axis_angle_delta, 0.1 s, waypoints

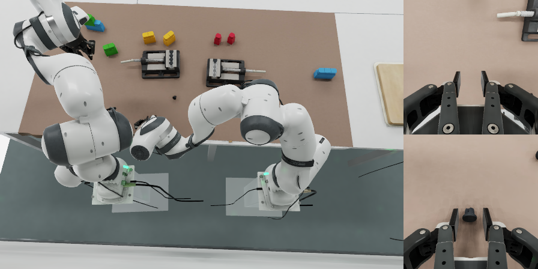R 239 222 19, 68 8 -73, 12 -99 1, 34. L 417 475 244, 0 0 -100, 8 -100 0, 35. Camera -206 -27 1177, 31 0 -95, 4 -100 1

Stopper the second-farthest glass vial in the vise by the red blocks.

right position: 0.0 0.2 0.1; rotation: 0.80 0.59 0.07 0.4; gripper: 3.1
left position: 0.0 0.0 0.0; rotation: -0.77 -0.32 -0.56 0.2; gripper: 3.4
